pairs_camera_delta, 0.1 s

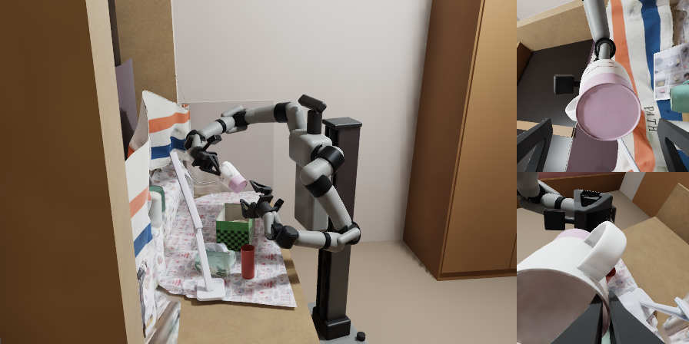R -150 2 1709, 68 61 -41, -54 2 -84, 5. L -41 74 1684, -59 -60 55, -42 80 43, 87. Base. Camera 930, 0 -94 -34

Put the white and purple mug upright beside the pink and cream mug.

R: position x=+1 y=-1 z=+1 rotation rx=-0.2 ry=-0.5 rz=+0.1 grip=-5 | L: position x=+0 y=+0 z=+0 rotation rx=+0.0 ry=-0.1 rz=-0.1 grip=+1 | base forward=+0 left=+0 turn_left=+0.0
